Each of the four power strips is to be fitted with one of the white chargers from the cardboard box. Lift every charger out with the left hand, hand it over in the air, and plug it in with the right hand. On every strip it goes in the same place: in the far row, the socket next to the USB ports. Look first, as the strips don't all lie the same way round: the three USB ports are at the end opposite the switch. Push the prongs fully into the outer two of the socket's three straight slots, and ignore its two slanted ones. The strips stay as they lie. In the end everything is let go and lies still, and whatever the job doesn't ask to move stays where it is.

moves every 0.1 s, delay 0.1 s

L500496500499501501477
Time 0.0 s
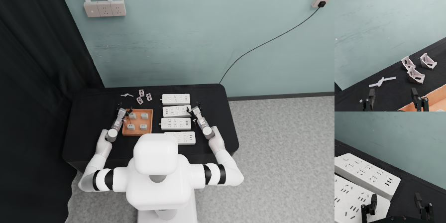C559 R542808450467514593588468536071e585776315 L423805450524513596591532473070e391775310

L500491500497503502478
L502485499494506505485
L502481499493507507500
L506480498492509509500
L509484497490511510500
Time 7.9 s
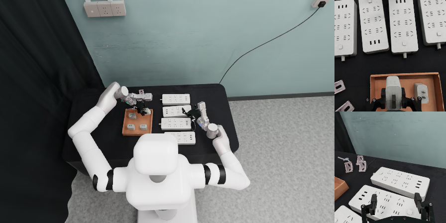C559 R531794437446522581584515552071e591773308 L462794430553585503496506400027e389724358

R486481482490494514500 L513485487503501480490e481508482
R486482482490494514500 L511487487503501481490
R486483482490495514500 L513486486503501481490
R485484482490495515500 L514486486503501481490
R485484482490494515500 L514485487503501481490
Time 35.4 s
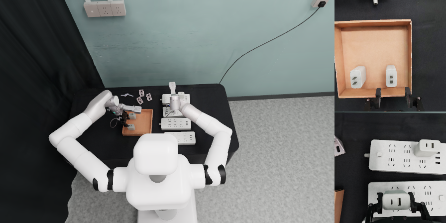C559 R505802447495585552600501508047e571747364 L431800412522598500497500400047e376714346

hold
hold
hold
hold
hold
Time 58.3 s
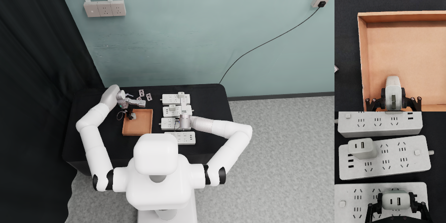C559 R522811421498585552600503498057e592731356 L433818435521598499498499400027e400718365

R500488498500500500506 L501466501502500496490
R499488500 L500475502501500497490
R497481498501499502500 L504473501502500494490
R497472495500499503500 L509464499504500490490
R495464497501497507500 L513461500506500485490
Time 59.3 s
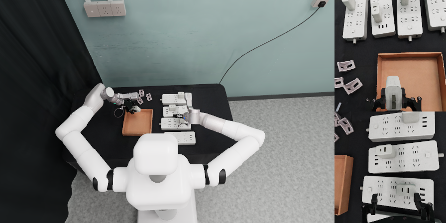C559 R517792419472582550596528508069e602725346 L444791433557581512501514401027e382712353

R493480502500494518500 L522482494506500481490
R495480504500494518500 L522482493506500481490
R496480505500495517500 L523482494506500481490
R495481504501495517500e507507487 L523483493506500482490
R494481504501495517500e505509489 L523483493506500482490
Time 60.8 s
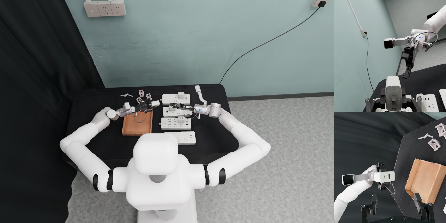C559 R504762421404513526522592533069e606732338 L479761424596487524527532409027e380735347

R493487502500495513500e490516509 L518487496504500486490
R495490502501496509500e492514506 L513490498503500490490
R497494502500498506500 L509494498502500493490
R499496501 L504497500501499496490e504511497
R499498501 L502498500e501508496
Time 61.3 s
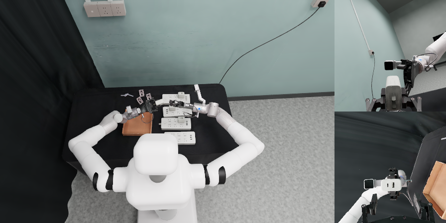C559 R501757421402496520503594534069e603737342 L485756423592468523533532411027e385742349

R499497501
R499497501
R500497500
R500498500
hold
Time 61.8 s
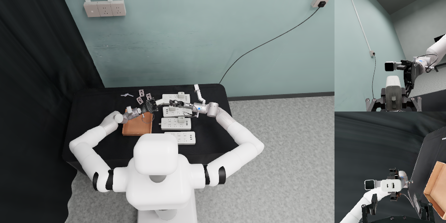C559 R501757422402496520503594534069e602738342 L486756423591467523534532411027e385744348

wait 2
R493498499
R487498498
R481496497
R480496498501499501500
R482496499
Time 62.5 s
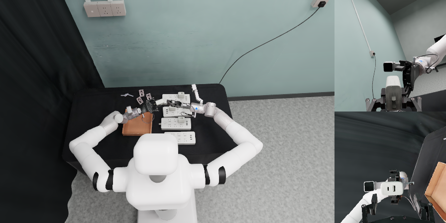C559 R496756421402496520503594534069e601738343 L486756423591467523534531411027e385744348

R486498499
R489498500
R491498501
R492498501
R492499502
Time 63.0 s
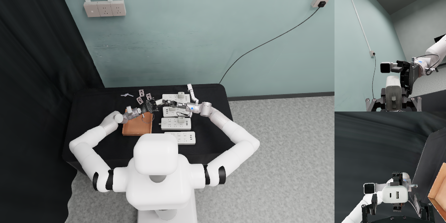C559 R490755421402495519502594535069e599739346 L486756423591467523534531411027e385744348

R493499502
R494499502
R495499502
R497499502
Re498505499
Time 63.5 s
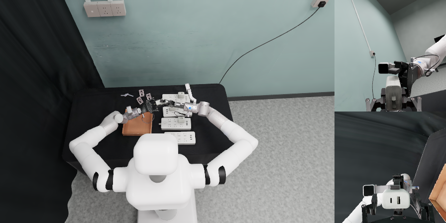C559 R487755422402495519502594535069e598740347 L486756423591467523534531411027e385744348

Re499505499
hold
R500502500
hold
hold
R500501500500500499460
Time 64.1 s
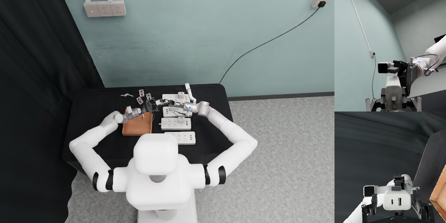C559 R487754422402495519502594535069e597741347 L486756423591467523534531411027e385744348

R500501500500500500460
R500500500500499500460
R500500500500499500460
R500500500500500500460
R500500500500500500460
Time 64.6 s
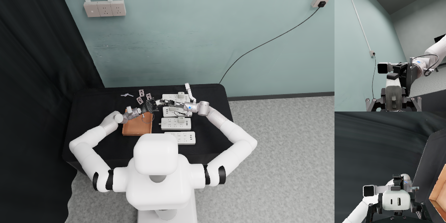C559 R487755422402495518502594535047e597741347 L486756423591467523534531411027e385744348

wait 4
L500500500500500500517
L500500500500500500517
L500500500500501500515
L500500500500501500505
hold
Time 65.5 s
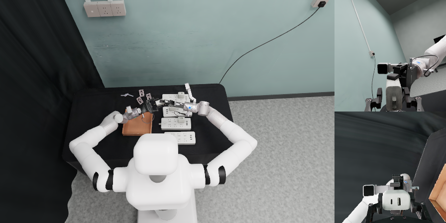C559 R487755422402495518502594535047e597741347 L485756423591466523534531411043e385744348

hold
hold
R502499500 L497502499
R503498501 L494503498
R507499501500501499490 L484506497
R510499501500501498490 L475509496
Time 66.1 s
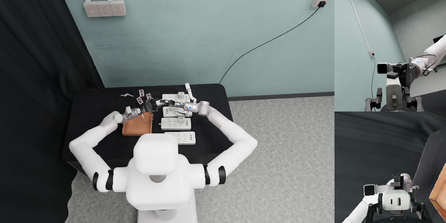C559 R488755422402496518502594535047e598741347 L484756422591466522533532411043e385744348

R512502499500502495490 L467510498e489508483
R512504497501503492490 L464509499e490510482
R509503496501503493490 L470507502
R510508493501504490490 L471506504
R514515489500505485490 L469504504
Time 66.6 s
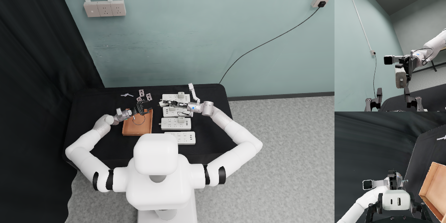C559 R493757421403507523515593535047e602737342 L470760421592466522533531411043e381747342

R516516486500506482490 L473504505
R516516486501507482490 L482503504e498507492
R515516485501506482490e513492480 L491502501e500508493
R516517485501506482490e510494482 L496501501
R515516485501507483490
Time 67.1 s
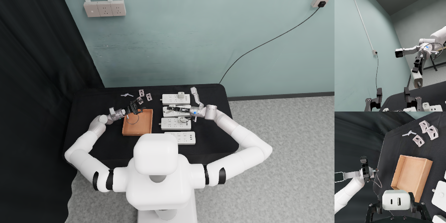C559 R502767416414538534548582531047e609731334 L460760423591466523534532411043e380748340

R515517485500507482490
R515516485500506482490
R514516486501506482490
R515517486501506482490
R514517484500506482490 Le501506496
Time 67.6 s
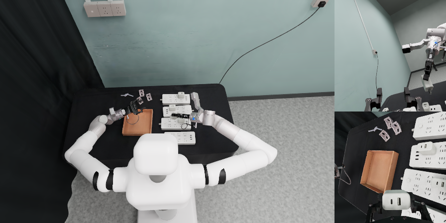C559 R511777410437564545577560522047e612728329 L460760423591467523534532411043e380749340

R514517485500506482490 Le501507495
R512517485501505482490
R513517485501506482490
R513517484500506482490
R512517484500505483490
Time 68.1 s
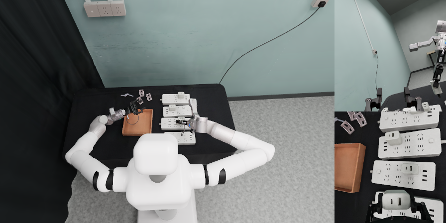C559 R520787403469580551595530511047e610729332 L460761423591466523534531411043e381750339

R512518485500505483490e487514518
R510520485500505485490e487514517
R505519486500503489490
R503516488499502492490
R502513491499501496490
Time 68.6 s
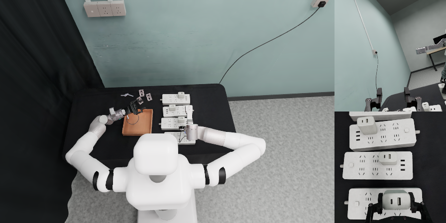C559 R526795397495585553600504502047e605734340 L460761423591467523534531411043e381751339

R501512493500500498490e498496505 Le501505496
R502511493500501498490e498493506 Le501506496
R502507495
R501506496500500498490
R500506496
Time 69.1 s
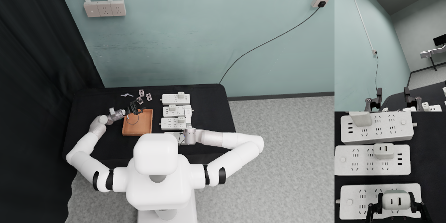C559 R527800395500585553600500500047e604733342 L460761423591466523534531411043e381752338

R500508496
R501507497e499492504
R501505497e499491504
hold
hold
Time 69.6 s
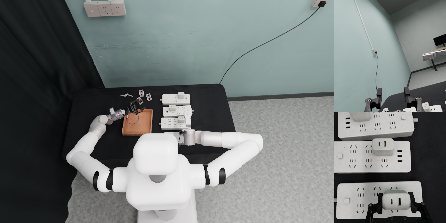C559 R527803393501585553600499500047e603732343 L460760423591467523534531411043e381752338

hold
hold
R500504500499500501490
R501507501
R503506500
R502505499
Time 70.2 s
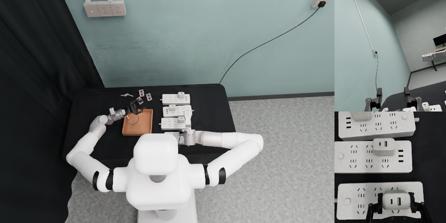C559 R527804394499585552600501500047e603732343 L460761423591467523534531411043e381752338

R501505500e500492503
R501505500e500490504
R502503501
R501503500
R501503500
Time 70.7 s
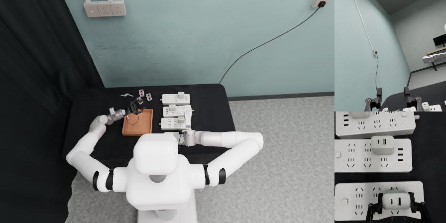C559 R527806393500585552600500500047e603730345 L460761423591467523534531411043e381752338

R500503499
R500503498e499492504
R500503498e498490505
R500501500
R500502500
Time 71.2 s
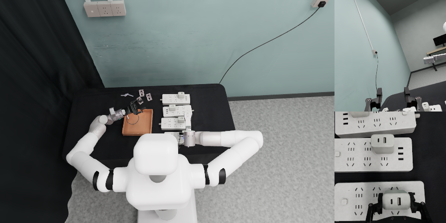C559 R527807393500585552600500500047e602728346 L460761423591467523534531411043e381752338

R500503501
R501502501
Re500494501
Re500494501
hold
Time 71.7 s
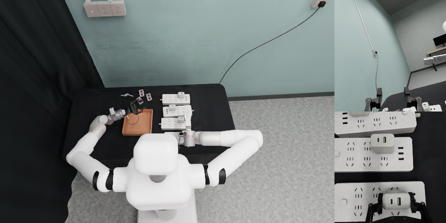C559 R527808393500585552600500500047e602728347 L460761423591467523534531411043e381752338

hold
hold
hold
hold
hold
hold
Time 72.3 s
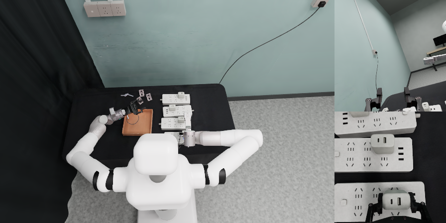C559 R527808393500585552600500500047e602727347 L460761423591467523534531411043e381752338

R500502500
R500504500
R500506500
R500508499
R500506499e498494503
R500505499e498492504
R500504500
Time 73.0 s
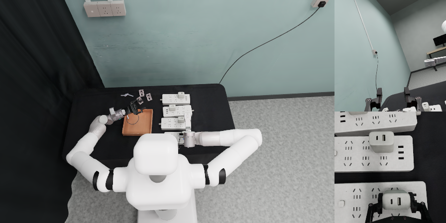C559 R527810393500585552600500500047e601727348 L460761423591467523534531411043e381752338

R500504499
R500504499
R501504498
R501504498
R501504498
R501504498
R501504498
R501504498
R501504498
R501504498
R501504498
R501504498
R501504498
R501504498499499500523
R501504498499499500523
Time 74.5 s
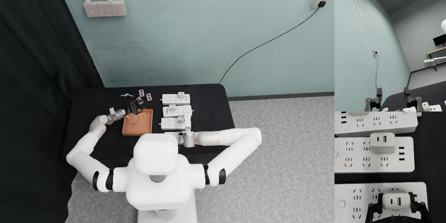C559 R527810394499585553600500500048e600726349 L460761423591467523534531411043e381752338

R501503498499500500520
R500501499499500500506
hold
hold
hold
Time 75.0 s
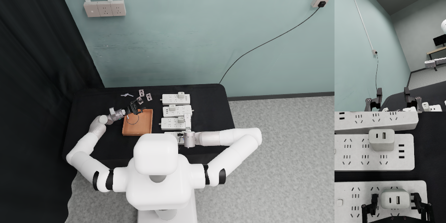C559 R527812393499586551600500501069e601726348 L460761423591467523534531411043e381752338

R500494502
R500489504
R502476508
R504467509
R507461510
R509461509
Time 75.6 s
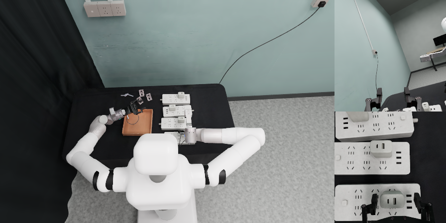C559 R529802395499586550600500501069e603722346 L460761423591467523534531411043e381752338

R509470506
R507479504e507486490
R504490500e503490495
R501496500
hold
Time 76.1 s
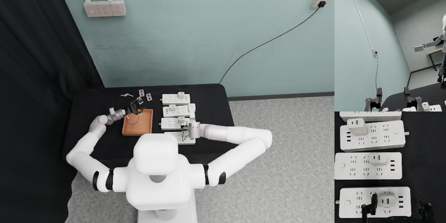C559 R532791398499586552600500500069e606716342 L460761423591467523534531411043e381752338

hold
hold
hold
hold
hold
hold
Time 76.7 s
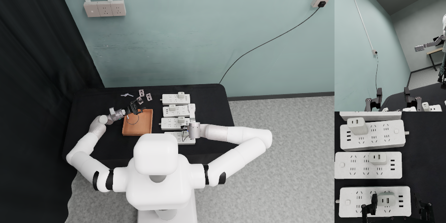C559 R532792397499586552600500501069e606716342 L460761423591467523534531411043e381752338

hold
hold
hold
hold
hold
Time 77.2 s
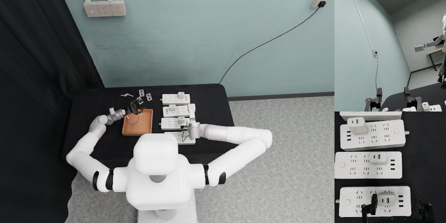C559 R532792397499586552600500501069e606716342 L460761423591467523534531411043e381752338

hold
hold
hold
hold
hold
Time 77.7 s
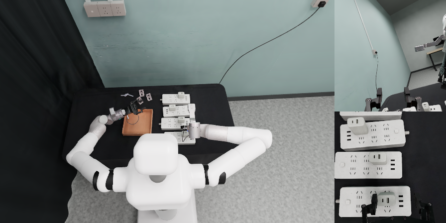C559 R532792397499586552600500501069e606716342 L460761423591467523534531411043e381752338

done
